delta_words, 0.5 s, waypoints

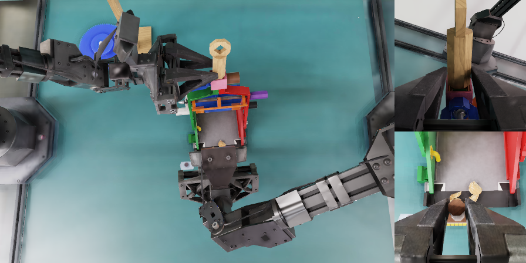R 4 722 109, -8 70 71, 100 2 9, 13. L -1 571 243, 100 -2 4, 3 -31 -95, 21. Camera 792, -4 97 22, 100 5 0

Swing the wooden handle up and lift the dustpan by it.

R right 2 up 1 away 16 tipaway 0 close 13 L tipaway 0 close 21
